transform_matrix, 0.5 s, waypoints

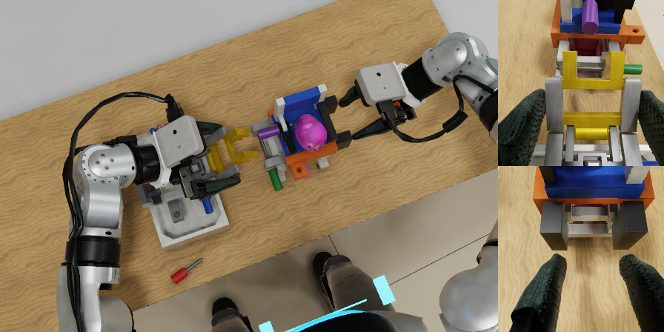R 306 -177 101, 4 73 -68, 100 -7 -2, 43. L 318 21 127, -6 -86 -51, -100 7 0, 68. Camera 85 78 951, 24 -10 -97, -38 -92 0
right matrix: 0.061 0.997 0.042 0.306 0.682 -0.072 0.727 -0.177 0.728 -0.015 -0.685 0.101; gripper: 0.043
left matrix: -0.036 -0.998 -0.060 0.318 -0.505 0.070 -0.860 0.021 0.862 -0.001 -0.507 0.127; gripper: 0.068

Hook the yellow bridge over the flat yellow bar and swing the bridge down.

right matrix: 0.052 0.998 0.047 0.308 0.681 -0.070 0.729 -0.161 0.730 -0.006 -0.683 0.101
left matrix: -0.037 -0.997 -0.062 0.318 -0.599 0.072 -0.797 0.020 0.800 0.007 -0.601 0.124; gripper: 0.027
